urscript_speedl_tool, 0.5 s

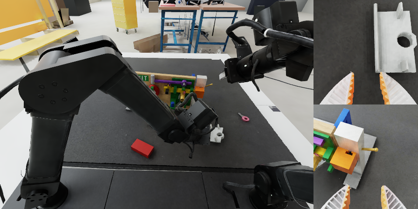R 236 231 420, -10 68 72, 98 -3 17, 28. L 174 440 338, 56 69 47, 82 -38 -42, 22. Camera 487, 0 65 76, 100 0 0

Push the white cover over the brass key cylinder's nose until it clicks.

speedl(in_tool([-0.001, 0.001, 0.001, 0.00, -0.01, 0.00]), a=5) # right
rq_move(177) # right
speedl(in_tool([0.001, -0.001, 0.000, 0.00, 0.01, 0.01]), a=5) # left
rq_move(193) # left
